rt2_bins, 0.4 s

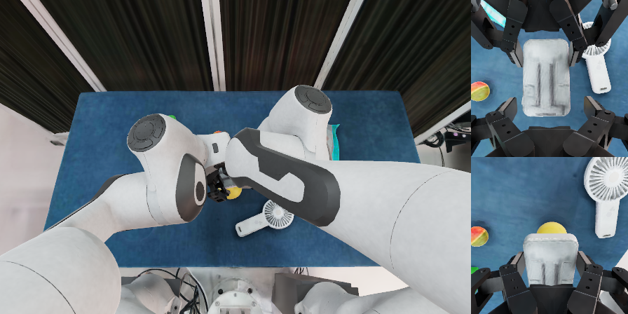R 343 -7 156, -9 31 -95, -97 -26 0, 63. L 321 54 167, 8 -31 -95, -97 -26 0, 85. Camera 112 7 857, 36 2 -93, 4 -100 -1

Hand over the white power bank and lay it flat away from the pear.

0 129 129 129 129 128 128 186 129 126 123 128 128 128 0
